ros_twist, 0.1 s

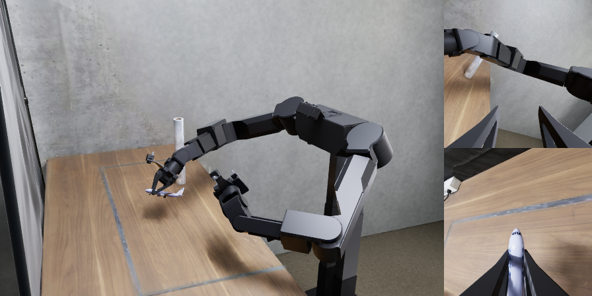R 686 -279 124, 76 25 -60, -5 -89 -45, 15. L 495 -57 231, -34 -92 18, -71 38 60, 45. Base. Camera 1170 1184 852, -44 -83 -34, -89 47 0

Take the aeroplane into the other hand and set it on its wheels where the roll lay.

right_twist: {linear: {x: 0.094, y: -0.081, z: -0.096}, angular: {x: -0.32, y: 0.55, z: -0.19}}
right_gripper: {position: 0.000}
left_twist: {linear: {x: -0.003, y: 0.000, z: -0.009}, angular: {x: 0.00, y: 0.00, z: 0.00}}
left_gripper: {position: 0.045}
cmd_vel: {linear: {x: 0.000, y: 0.000}, angular: {z: 0.00}}
